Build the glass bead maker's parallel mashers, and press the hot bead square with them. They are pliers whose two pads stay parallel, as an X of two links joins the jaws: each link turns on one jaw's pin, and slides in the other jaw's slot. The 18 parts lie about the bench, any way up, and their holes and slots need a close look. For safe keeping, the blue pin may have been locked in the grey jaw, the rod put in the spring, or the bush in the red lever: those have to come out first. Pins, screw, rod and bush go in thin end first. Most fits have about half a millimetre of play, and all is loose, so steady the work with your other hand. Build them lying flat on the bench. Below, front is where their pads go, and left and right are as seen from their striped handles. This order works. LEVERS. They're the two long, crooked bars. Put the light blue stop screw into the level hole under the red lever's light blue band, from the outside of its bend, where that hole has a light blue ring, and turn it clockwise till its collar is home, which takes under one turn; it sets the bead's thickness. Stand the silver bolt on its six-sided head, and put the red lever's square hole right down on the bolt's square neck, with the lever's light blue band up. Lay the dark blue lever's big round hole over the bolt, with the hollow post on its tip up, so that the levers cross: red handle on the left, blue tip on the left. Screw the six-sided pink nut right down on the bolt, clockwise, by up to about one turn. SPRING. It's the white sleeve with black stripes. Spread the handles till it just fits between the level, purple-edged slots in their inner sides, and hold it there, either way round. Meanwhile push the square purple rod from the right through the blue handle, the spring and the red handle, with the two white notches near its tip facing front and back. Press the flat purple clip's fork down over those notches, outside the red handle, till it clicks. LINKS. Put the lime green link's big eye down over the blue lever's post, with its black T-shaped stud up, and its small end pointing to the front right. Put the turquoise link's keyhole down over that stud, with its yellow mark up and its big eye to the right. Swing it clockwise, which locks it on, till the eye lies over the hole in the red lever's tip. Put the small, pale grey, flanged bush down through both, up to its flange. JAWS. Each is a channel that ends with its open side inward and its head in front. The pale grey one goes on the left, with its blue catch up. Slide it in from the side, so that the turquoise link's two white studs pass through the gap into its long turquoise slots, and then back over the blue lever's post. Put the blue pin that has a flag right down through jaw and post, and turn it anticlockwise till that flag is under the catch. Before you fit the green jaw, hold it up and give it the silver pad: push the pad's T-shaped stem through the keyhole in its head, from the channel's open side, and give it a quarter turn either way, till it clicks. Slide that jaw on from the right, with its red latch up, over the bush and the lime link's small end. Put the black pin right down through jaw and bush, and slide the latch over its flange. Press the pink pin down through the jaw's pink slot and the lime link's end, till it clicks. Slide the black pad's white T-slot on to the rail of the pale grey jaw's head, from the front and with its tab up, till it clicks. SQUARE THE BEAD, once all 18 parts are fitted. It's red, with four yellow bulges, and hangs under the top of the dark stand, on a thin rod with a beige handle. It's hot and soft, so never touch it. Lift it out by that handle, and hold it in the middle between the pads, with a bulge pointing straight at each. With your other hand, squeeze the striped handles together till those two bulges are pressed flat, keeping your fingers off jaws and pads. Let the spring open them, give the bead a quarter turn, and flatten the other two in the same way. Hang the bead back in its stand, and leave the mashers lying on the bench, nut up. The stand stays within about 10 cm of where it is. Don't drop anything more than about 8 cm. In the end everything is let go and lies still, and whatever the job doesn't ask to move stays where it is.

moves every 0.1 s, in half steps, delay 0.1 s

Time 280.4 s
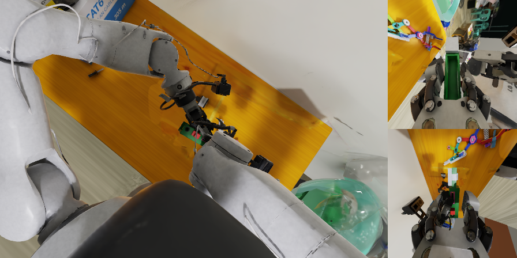C575 R513675283509595529447529420048e550574209 L509682289548551428519414452038e423597317

L509492496495498503490
L506496498
hold
hold
hold
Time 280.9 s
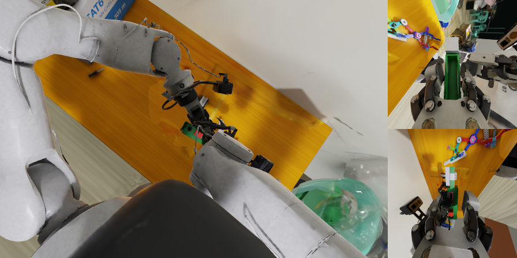C575 R513675283509595529447529420048e550574210 L510681289548550428521414454038e423597317

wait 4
R499510503500500500493
R500518507500500500493
R502520506500502500495
R502514506
R501512504
R502512503
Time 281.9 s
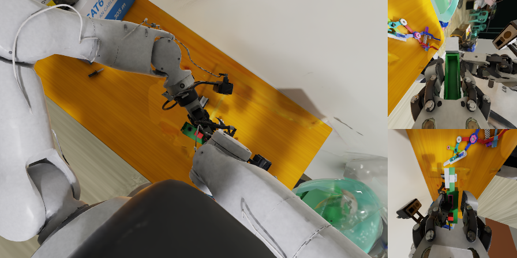C575 R513679284509595529446529421042e549575212 L510681289548550428521413454038e423597317

R502514503e486496504
R502512503e484496506
R503508505
R502504503500500500475
R500502500500500500475
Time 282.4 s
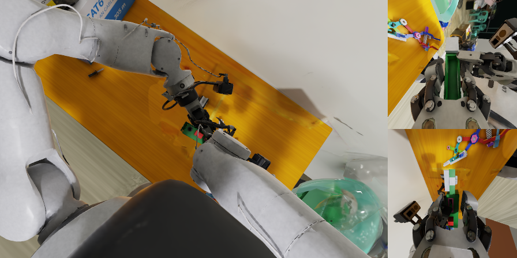C575 R514681285509595529446529421037e547575213 L510681289548550428521413454038e423597317

R500500500500500500484
R501500502500500500485
R500500500500500500485
R500500500500500500485
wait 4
L500500500500500500514
hold
L494494509500500500505
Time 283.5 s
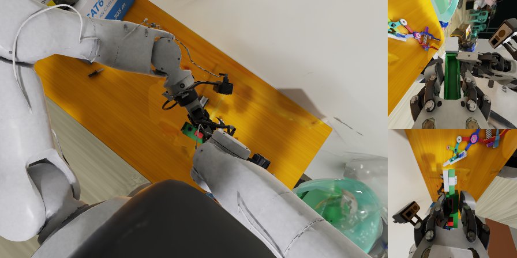C575 R514682285509595529446529421031e547575213 L510681289548550428521413454044e423597317

L488488518
L480478538
Re488492496 L472472548
R505508504496510512490e506504501 L464476553505490504500
R509518506491522523490 L455482554510484508500
